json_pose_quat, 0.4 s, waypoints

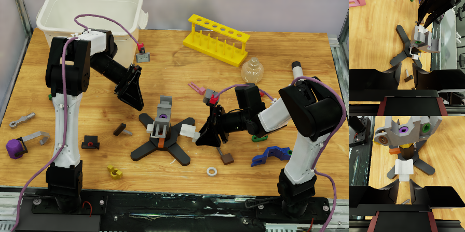R 217 -53 54, 10 92 -38, 98 -16 -13, 28. L 312 131 93, -27 -82 -51, -83 -7 55, 32. Camera -668 0 1199, 64 2 -77, 3 -100 0
{"right": {"position": [0.217, -0.053, 0.054], "rotation": [0.400, -0.658, -0.510, -0.385], "gripper": 0.028}, "left": {"position": [0.312, 0.131, 0.093], "rotation": [0.474, 0.719, -0.489, 0.136], "gripper": 0.032}}

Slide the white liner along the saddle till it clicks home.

{"right": {"position": [0.234, -0.028, 0.097], "rotation": [0.434, -0.568, -0.514, -0.474], "gripper": 0.000}, "left": {"position": [0.311, 0.131, 0.093], "rotation": [0.475, 0.717, -0.492, 0.135], "gripper": 0.033}}
